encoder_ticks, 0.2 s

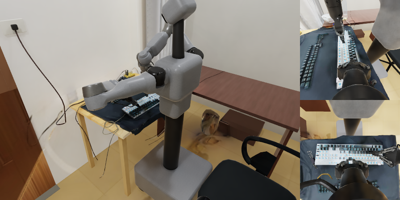R joints -121 -65 90 123 16 2 -61, 270 -26 72, -5 1 -100, 2 100 1, 16. L joints 146 12 -91 -129 -39 14 46, 240 93 35, -12 -64 -76, -98 19 0, 0. Camera -585 946 831, 55 -65 -53, -76 -65 0
666,1303,3071,3453,2229,2075,1350,16,3710,2184,1011,581,1604,2210,2566,0

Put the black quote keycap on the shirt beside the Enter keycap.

592,1299,3089,3301,2205,2195,1312,10,3713,2185,1015,582,1609,2216,2563,0
